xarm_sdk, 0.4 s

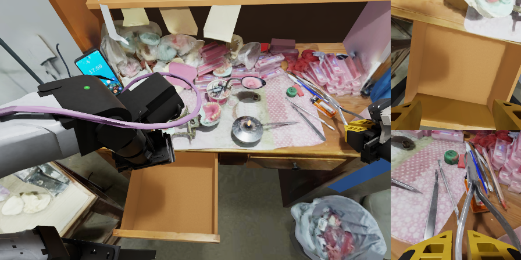R 363 -317 223, 75 45 -48, 56 -82 10, 7. L 220 146 265, 18 3 -98, 30 -95 3, 57. Camera 56 -1 707, 48 11 -87, 12 -99 -6
right.set_servo_cartesian([362.8, -317.3, 223.0, 167.6, -60.8, 45.0])
right.set_gripper_position(68)
left.set_servo_cartesian([219.8, 146.4, 264.6, 178.4, -10.4, 18.0])
left.set_gripper_position(521)

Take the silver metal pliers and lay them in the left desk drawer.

right.set_servo_cartesian([362.9, -317.4, 223.2, 167.5, -60.8, 45.1])
right.set_gripper_position(0)
left.set_servo_cartesian([212.2, 148.4, 259.1, 180.6, -7.7, 18.3])
left.set_gripper_position(513)
